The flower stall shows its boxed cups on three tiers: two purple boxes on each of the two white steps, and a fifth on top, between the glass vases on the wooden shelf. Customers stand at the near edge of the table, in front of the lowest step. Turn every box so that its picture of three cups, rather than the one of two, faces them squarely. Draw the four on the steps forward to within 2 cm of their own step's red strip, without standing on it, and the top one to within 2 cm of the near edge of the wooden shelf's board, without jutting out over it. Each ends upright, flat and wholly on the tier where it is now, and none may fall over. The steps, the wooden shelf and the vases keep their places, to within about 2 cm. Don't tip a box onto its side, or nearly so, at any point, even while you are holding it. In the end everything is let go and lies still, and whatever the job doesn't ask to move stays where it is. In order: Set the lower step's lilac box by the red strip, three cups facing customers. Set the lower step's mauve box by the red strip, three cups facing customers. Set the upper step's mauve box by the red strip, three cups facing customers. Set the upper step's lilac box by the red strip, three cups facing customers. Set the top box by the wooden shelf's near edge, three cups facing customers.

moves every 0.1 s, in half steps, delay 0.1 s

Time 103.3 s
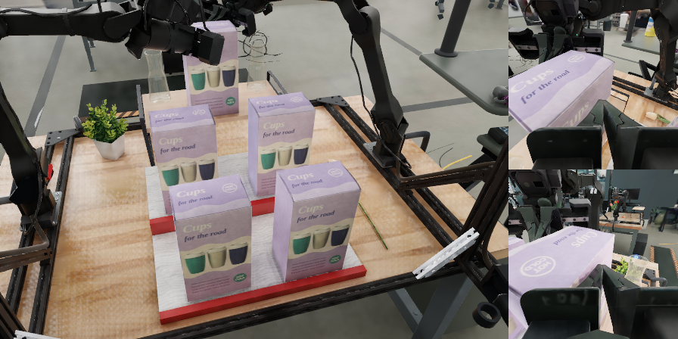C538 R469583497429520433431500573000 L478583472559536572577500437000

hold
hold
hold
hold
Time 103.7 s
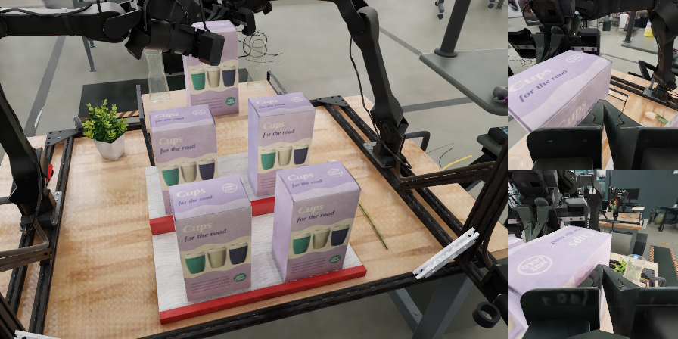C538 R469583498429520433431500573000 L478583471559536572577500437000

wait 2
R501490506500502498500 L497490496
R505478511 L495482493
R504476513502504500500 L495480491500502500500
R508480513502506500500 L491484491
R510484515502506500500 L485488492500504500500
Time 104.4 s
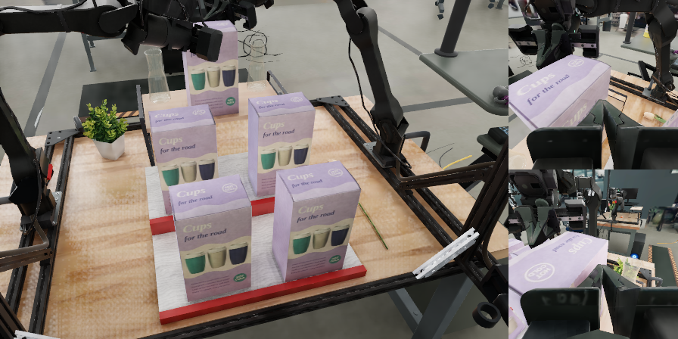C538 R470579500427521435433499574000 L476580470559536572577500436000

R510486513 L489492495
R513486512502508500500 L487492492500504500500
R515482508502510500500 L483492490500504502500
R513484508500508500500 L485494492
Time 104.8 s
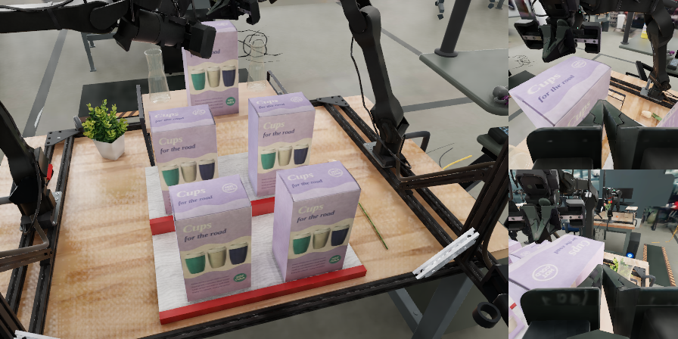C538 R473576502424522439437498577000 L473578468561536570576499435000

R516484504500508500500 L487492492500504500500
R518486502500510498500 L483490490500506500500
R514490500500508498500 L487492492
R517490496500508500500 L487492492500504500500
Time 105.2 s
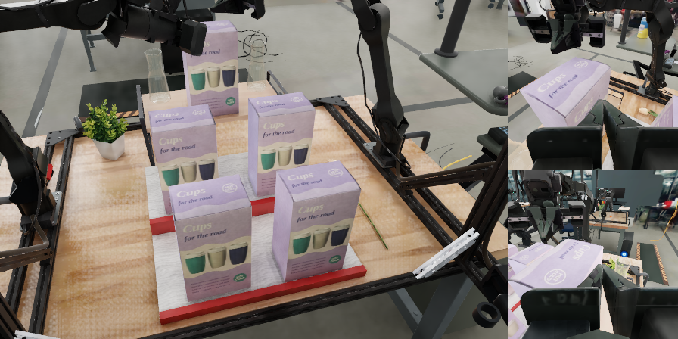C538 R476572502421522443441499581000 L470576467563536569574499433000

R521490493498510500500 L483490490
R523490491498512500540 L479486489500504500540
R522492489500512500540 L483490490502506500540
R513498494500508500540 L489494495502504500540
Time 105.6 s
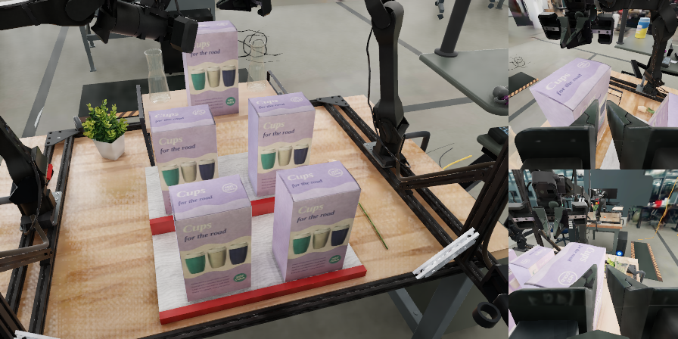C538 R480570501417522449447499585030 L467574465565536567572500431029

R511498493498508500540 L491494493500502500540
R513498492498508500538 L489494495500502500539
R513498492500508500524 L489490495500502500526
R513496492500506502508 L491492495500504500510
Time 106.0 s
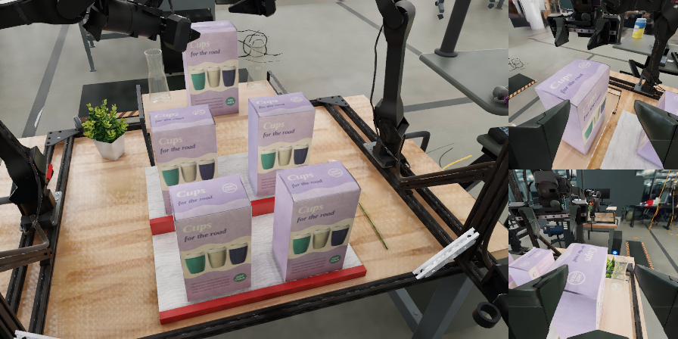C538 R483570499415522453452500588080 L465572464566536566571499430080

R513498494500508502500 L491494495
R513498492500508500500 L491494493
R511500493 L493496495
R509498495498504500500 L495496495500502502500
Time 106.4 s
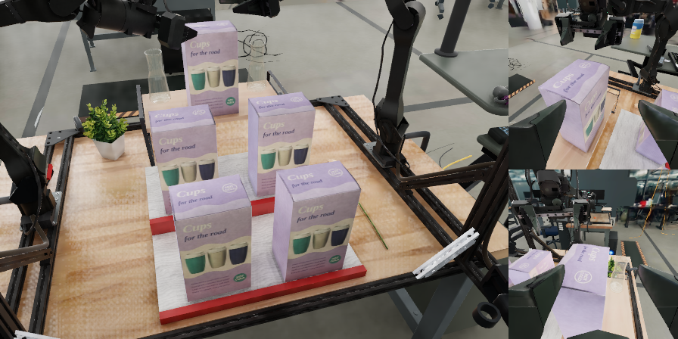C538 R485569497412521457455499590081 L463571462567536565570499429081

R509500495498504500500 L494496497
R509500495500506500500 L495494495
R509498495 L493494495500502500500
R506500497500504502500 L494496497
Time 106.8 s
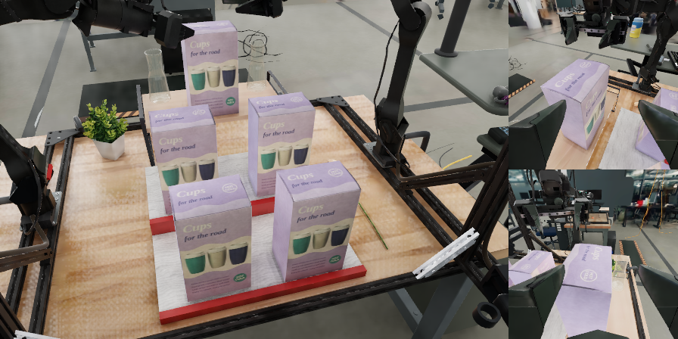C538 R487569496411521459458499591081 L462570462567536565570500428081

R504500497 L496496498
R506500497498504500500 L496496498502502500500
R509498495500506500500 L495496495
R509498495 L495496495
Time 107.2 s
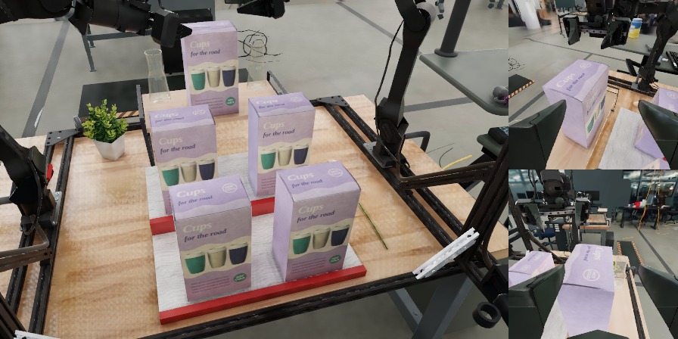C538 R488569495410520461460500592081 L461570461568536564569500427081

R509500495500504500500 L495496495500502500500
R509500495498504500500 L494496497
R506500497 L496496498
L498498498
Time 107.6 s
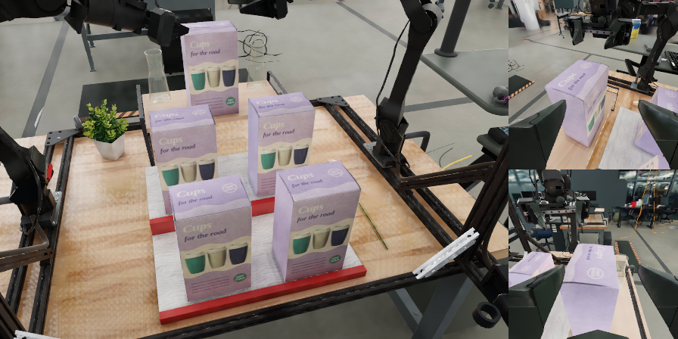C538 R489568494409520464463500593081 L460569461568536564568500427081

hold
hold
hold
hold
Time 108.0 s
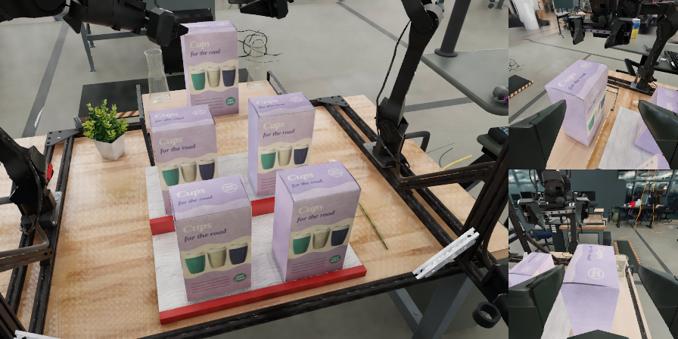C538 R489568494409520464463500593081 L459569461568536564568500427081

hold
hold
hold
hold
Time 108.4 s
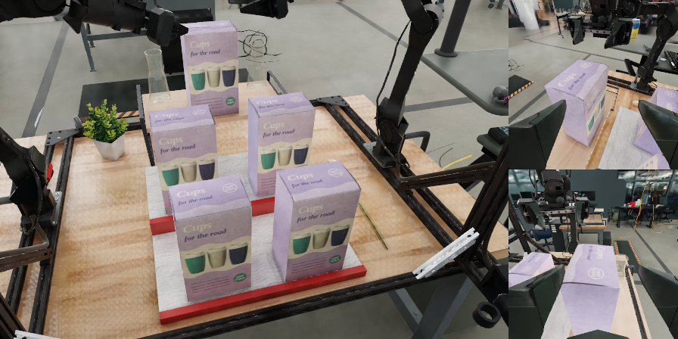C538 R490568494409520464463500593081 L460569461568536564568500427081

hold
hold
hold
hold
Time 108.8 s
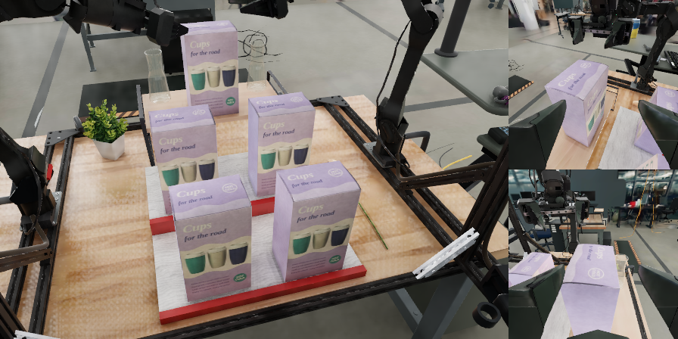C538 R490568494409520464463500593081 L460569461568536563568500427081

done
